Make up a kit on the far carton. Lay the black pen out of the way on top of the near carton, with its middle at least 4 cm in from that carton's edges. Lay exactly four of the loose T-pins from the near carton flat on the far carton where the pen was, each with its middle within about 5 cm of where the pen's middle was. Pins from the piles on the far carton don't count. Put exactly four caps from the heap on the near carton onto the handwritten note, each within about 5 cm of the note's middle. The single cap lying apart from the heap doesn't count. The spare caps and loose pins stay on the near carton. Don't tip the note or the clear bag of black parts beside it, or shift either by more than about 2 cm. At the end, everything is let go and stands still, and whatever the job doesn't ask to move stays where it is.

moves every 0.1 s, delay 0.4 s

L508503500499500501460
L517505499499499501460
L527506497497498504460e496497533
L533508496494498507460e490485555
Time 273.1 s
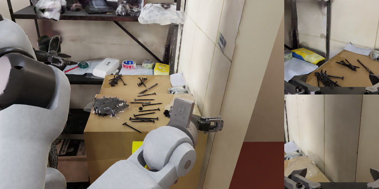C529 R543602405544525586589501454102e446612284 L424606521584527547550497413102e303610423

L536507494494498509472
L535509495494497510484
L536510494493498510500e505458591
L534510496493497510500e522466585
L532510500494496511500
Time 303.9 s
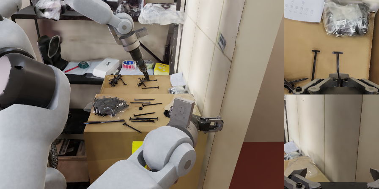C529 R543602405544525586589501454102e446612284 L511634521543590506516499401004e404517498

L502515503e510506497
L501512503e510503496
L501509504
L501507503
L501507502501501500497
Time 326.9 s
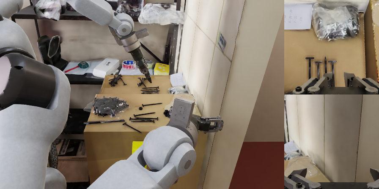C529 R543602405544525586589501454102e446612284 L512632517545589502504500400020e406514494

L502500464499508498500
L503500462499508498500
L503501462499509498500
L500501477500505499500
L501500477500505499500
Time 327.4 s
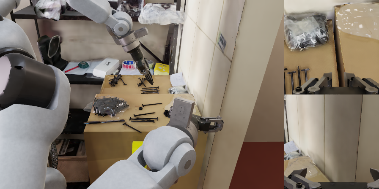C529 R543602405544525586589501454102e446612284 L513628501548587494490499401020e404509493

L503499469499507498500
L503500464499508498500e499505504
L502500465499508499500e498507506
L501501464499508499500
L501501467499507498500
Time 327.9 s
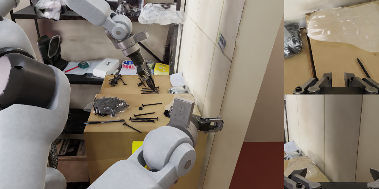C529 R543602405544525586589501454102e446612284 L514628486550586488478499403020e405508492

L500502479499505499500
L500501484
L501501484500502500500e500507505
L501501482e499508506
L500502486
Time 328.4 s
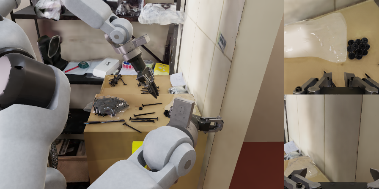C529 R543602405544525586589501454102e446612284 L516628469551584481464500407020e405509492

L500501489499501500500
L499502490
L500501491
L500501491499501500500
L500501491
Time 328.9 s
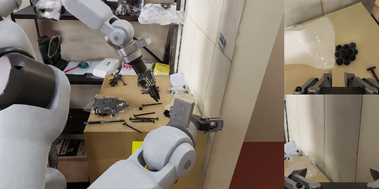C529 R543602405544525586589501454102e446612284 L516627462550584479462500408020e406510493

L499502493
L499502495e499505504
L499502498e498505504
hold
hold
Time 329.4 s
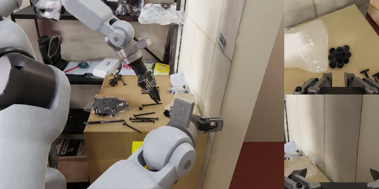C529 R543602405544525586589501454102e446612284 L517627459550584478460500408020e407510492

hold
L504504498
L509506496
L514510494
L517513494
L515514494e512519503
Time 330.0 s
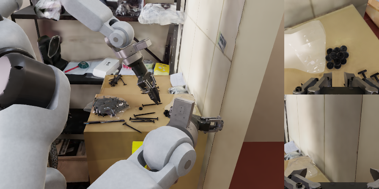C529 R543602405544525586589501454102e446612284 L517628458550584478460500408020e407512493

L513512496e508519505
L508507499
L505504501
L503502500500500499480
L502501500500500499480
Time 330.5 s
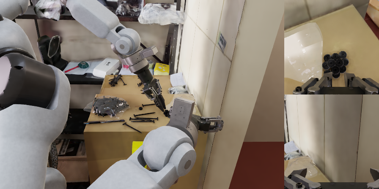C529 R543602405544525586589501454102e446612284 L523635454550584477460499408020e413518492

L501500501500500500487
L501499501500500500487
L501499501500500500487
hold
hold
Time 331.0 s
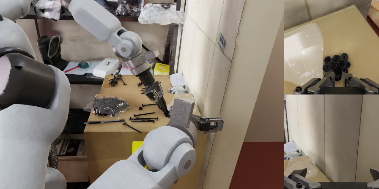C529 R543602405544525586589501454102e446612284 L524636454551583478460499408014e414520493

L501495500
L500491500
L501482500
L500476500
L500483499e493495502
L500494499e496501503
L498501499
L498501499
hold
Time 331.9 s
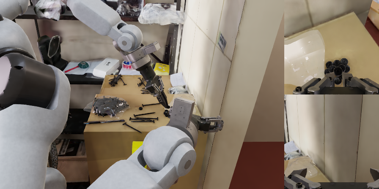C529 R543602405544525586589501454102e446612284 L525628454551583478460500408014e413517492

hold
hold
hold
hold
L502500509
L504499518
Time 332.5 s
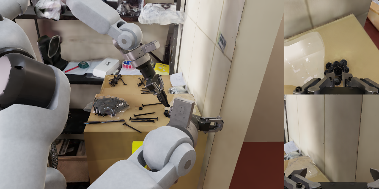C529 R543602405544525586589501454102e446612284 L524628454551583477460499408014e412517493

L507499531501496499490
L509499536501494498490
L508500537500492497490
L508500538500490496490
L508501538500489496490
L508502536500489496490
L508503536500489496490
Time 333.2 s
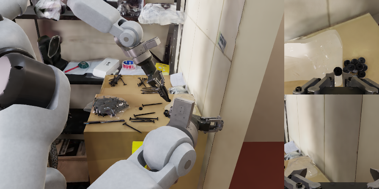C529 R543602405544525586589501454102e446612284 L527628465553583480465501406014e410518495

L508503536500490496490
L508503537500490496490
L508503538500489496490
L508503538500489496490
L508502537500490496490
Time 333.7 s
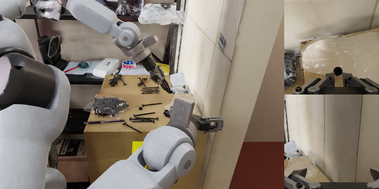C529 R543602405544525586589501454102e446612284 L531628483562578491483503402014e406522499

L508502537500490496490e496516507
L508501537500489496490e496518507
L508502537500489496490
L509501536500490496490
L508502537500490496490
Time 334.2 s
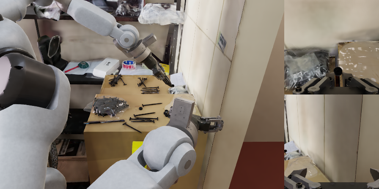C529 R543602405544525586589501454102e446612284 L535630502567574503501503400014e405528501

L508502538500489496490
L509502537500489496490
L510501536501490496490e503521502
L509501537501489496490e503523502
L508502538500489495490
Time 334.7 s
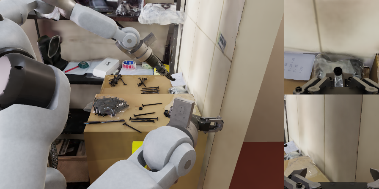C529 R543602405544525586589501454102e446612284 L539631520570569516520503402014e405535503

L508501538500489495490
L510507535500491496490
L512511534500493497490
L510513533500493498490
L506506522500495498490e508518496
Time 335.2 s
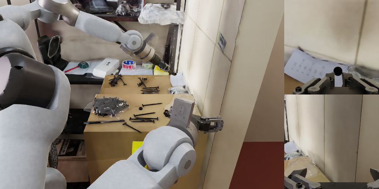C529 R543602405544525586589501454102e446612284 L543632538571564530538501408014e407545504

L505509513e506518496
L506514510
L506516509
L506511508
L504509508
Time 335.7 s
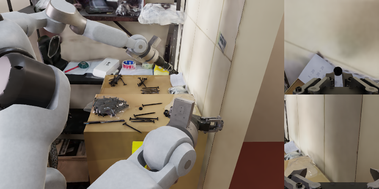C529 R543602405544525586589501454102e446612284 L548637552570561537547499412014e414554500

L503508506
L502507505
L502507504
L502506504
L502505502
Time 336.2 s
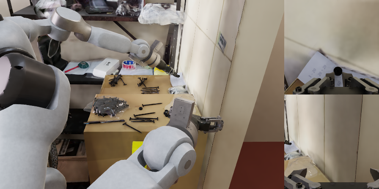C529 R543602405544525586589501454102e446612284 L551643554570561537548498412014e418560497

L502505502e502511496
L502504502501500500514e501510498
L501502500500500500508
L501499499500500500506
L502498500
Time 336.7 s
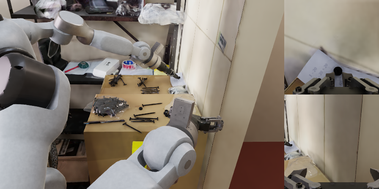C529 R543602405544525586589501454102e446612284 L552646556570561537548499412014e421563495

L502498500
L502498500
hold
hold
hold
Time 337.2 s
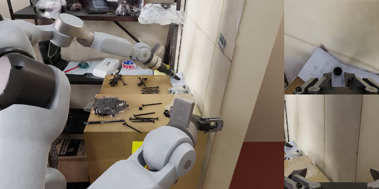C529 R543602405544525586589501454102e446612284 L552647556570561537548500412021e420565495

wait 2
L497491498
L494483497
L491474494
L490472489
L490472480498501501500
L490475474498500502500
L490482467498500503500e480490510
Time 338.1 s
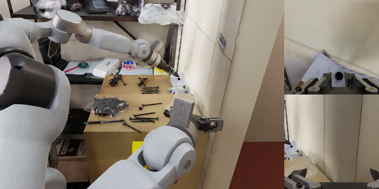C529 R543602405544525586589501454102e446612284 L549640556570561538549500413021e416560498

L491489462498501503500e482495509
L492496460497501503500
L492500460498500503500
L493500461498500502500
L492501460498500502500
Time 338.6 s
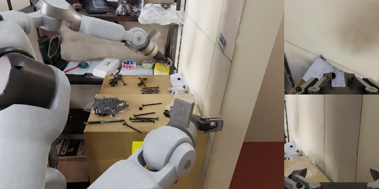C529 R543602405544525586589501454102e446612284 L544628546567564538550499413021e407552504

L492500462498499503500
L493500461498500503500
L493499461499500502500
L492500460498500502500
L492500460498500503500e501506500
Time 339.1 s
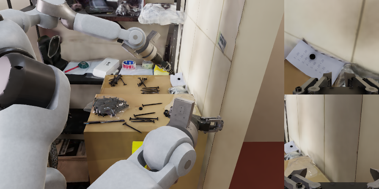C529 R543602405544525586589501454102e446612284 L540628529563568537552499415021e404550506

L493499462498500503500e503507499
L493502459497500503500
L492503460498500503500
L492502460499500502500
L492501461498500502500
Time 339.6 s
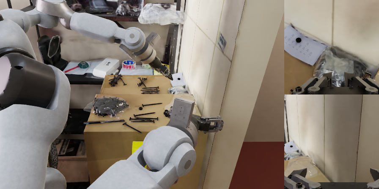C529 R543602405544525586589501454102e446612284 L535627512559572537554499416021e404550505

L492501461498500503500
L492500463498499503500e510511495
L492500462498499503500e510513495
L491502461498500503500
L492502460498500502500
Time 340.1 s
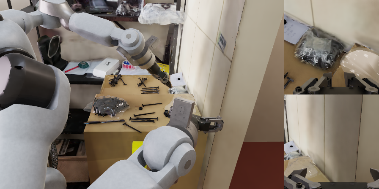C529 R543602405544525586589501454102e446612284 L531628494554576536556499417021e408550504

L492501461498499502500
L491502462498500503500
L491501462498500503500
L491501464498499503500
L492501465e516490489
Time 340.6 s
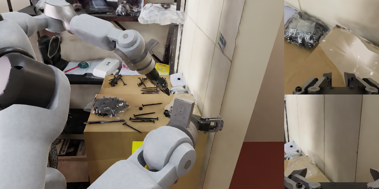C529 R543602405544525586589501454102e446612284 L527628476550580535558499419021e414553500

L495501478499500501500e510486492
L496500485
L495501485
L495501482
L495501485500500501500e507490494
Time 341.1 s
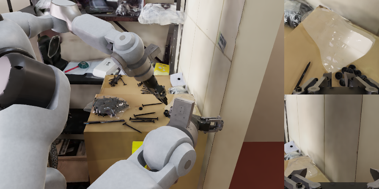C529 R543602405544525586589501454102e446612284 L523628458546583533559499419021e421552495

L496501489e506488494
L498499492
L497501493
L497501492
L497501492
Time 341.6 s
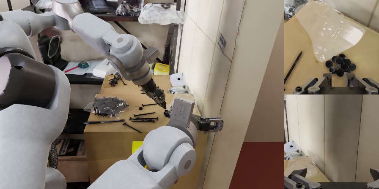C529 R543602405544525586589501454102e446612284 L521628450545583533560499420021e425548492

L497501492499500501500
L497501495e502494498
Le501493499
hold
hold
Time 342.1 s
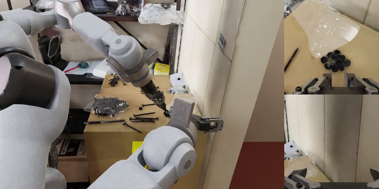C529 R543602405544525586589501454102e446612284 L520628447544583533560500420021e427547491

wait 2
L504504503
L509506506
L514511510
L516515512
L513516511
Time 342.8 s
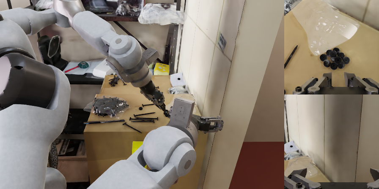C529 R543602405544525586589501454102e446612284 L520628447544584532560499420021e427546490

L509515510
L506511506
L503507504
L502503502501500500479
L500502501501500500479e500506501
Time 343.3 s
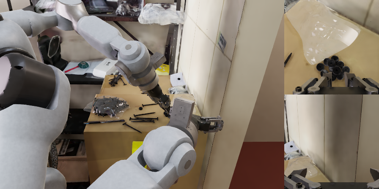C529 R543602405544525586589501454102e446612284 L527633450545584532560499420021e429548489

L500502501500500500487e499506501
L499502500499500501487
L499501501500500501487
hold
hold
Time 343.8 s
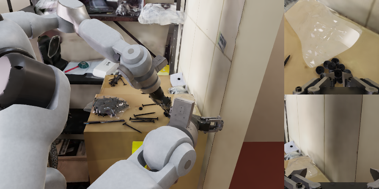C529 R543602405544525586589501454102e446612284 L528635451545583533560500420014e429550488

L499497501
L499492501
L500482500
L502473500
L503481500
L502492500
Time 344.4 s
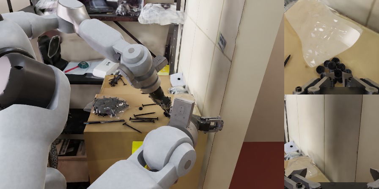C529 R543602405544525586589501454102e446612284 L527635452544584533560500420014e429550489

hold
hold
hold
hold
hold
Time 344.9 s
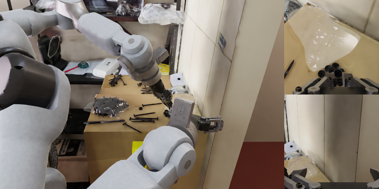C529 R543602405544525586589501454102e446612284 L528628452544584533560500420014e428547490

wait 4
L502499508
L503499517
L506499528500500499490
L507499533500500498490
L506500536501500498490
L506500536502501498490
L506501535502501498490e486509511
L506502536501501498490e486511511
L506505533500501498490
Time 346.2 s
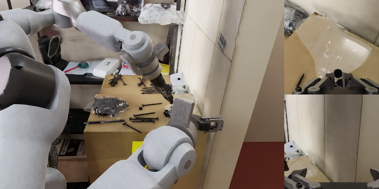C529 R543602405544525586589501454102e446612284 L530628462546583532558499419014e424547493

L506504535501500498490
L505505535501500499490
L505506536501501498490e488512507
L506505537502501498490e488513507
L505507535501500499490
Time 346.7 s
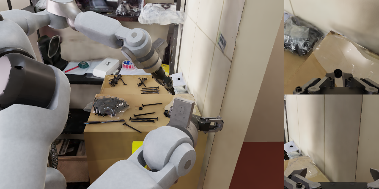C529 R543602405544525586589501454102e446612284 L534627481551579533555499417014e416549499

L507504534501500498490
L505504537501500498490
L504506537501501498490
L505506537
L504507537501500499490
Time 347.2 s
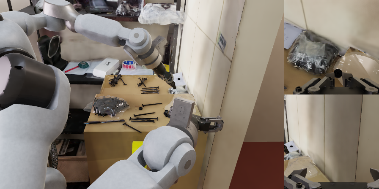C529 R543602405544525586589501454102e446612284 L538628497554577534553500415014e412552502

L505505537502501498490
L504506538501501498490
L504507539501500498490
L501505526
L501506526501500499490
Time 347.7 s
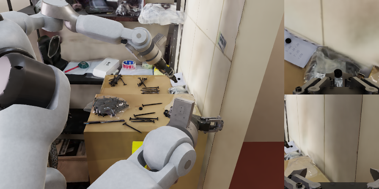C529 R543602405544525586589501454102e446612284 L542630515559573534550499413014e409553503

L506505530
L504507537501500499490e506498497
L507510535
L508514535502500499490
L508515533
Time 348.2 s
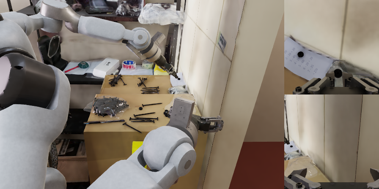C529 R543602405544525586589501454102e446612284 L544631528562571533548499412014e408554503

L502512521
L503512513
L506516508
L506519506
L504514508
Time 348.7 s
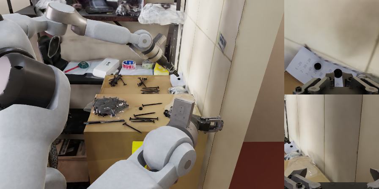C529 R543602405544525586589501454102e446612284 L548636543564569534547499412014e414556500

L503511508
L502510506
L502509505
L503508504
L502507503
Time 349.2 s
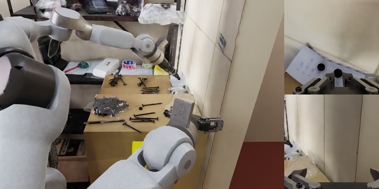C529 R543602405544525586589501454102e446612284 L551642547564569534548499412014e419560497

L501507502
L501507502
L501505500500501499514
L501503500500500499508
L499503501500500500505
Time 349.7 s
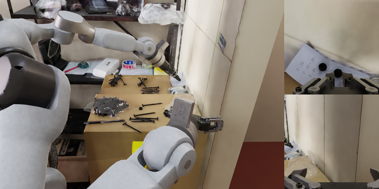C529 R543602405544525586589501454102e446612284 L552645549563569534548499412014e422563494

L500503499
L500502500
L500502499
L500502499
hold
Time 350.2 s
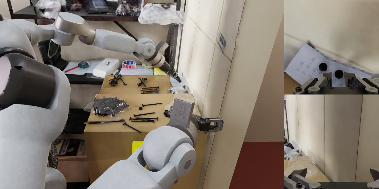C529 R543602405544525586589501454102e446612284 L552646549564569534548499412021e422564494

hold
hold
hold
L497492499
L494483497
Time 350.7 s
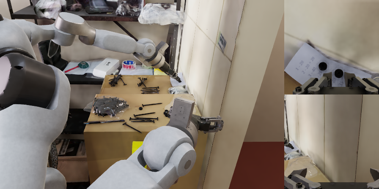C529 R543602405544525586589501454102e446612284 L552646549564569534547499412021e422564494

L492471494
L492466489
L491468481499503501500
L490471476499505502500
L490478470499505502500
L489485466499505502500
